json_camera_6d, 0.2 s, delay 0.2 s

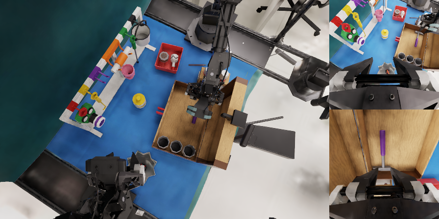R 160 -43 844, 0 26 96, -95 -31 8, 34. L -131 143 591, -1 -51 86, 100 -2 0, 59. Camera 891, 0 -25 -97
{"right": {"position": [0.160, -0.043, 0.844], "rotation": [-0.317, 0.915, -0.250, -0.948, -0.307, 0.080], "gripper": 0.034}, "left": {"position": [-0.131, 0.143, 0.591], "rotation": [-0.017, -0.863, -0.506, 1.000, -0.018, -0.002], "gripper": 0.059}}

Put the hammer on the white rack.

{"right": {"position": [0.164, -0.044, 0.848], "rotation": [-0.315, 0.918, -0.240, -0.949, -0.306, 0.075], "gripper": 0.035}, "left": {"position": [-0.131, 0.143, 0.591], "rotation": [-0.016, -0.863, -0.505, 1.000, -0.017, -0.001], "gripper": 0.060}}
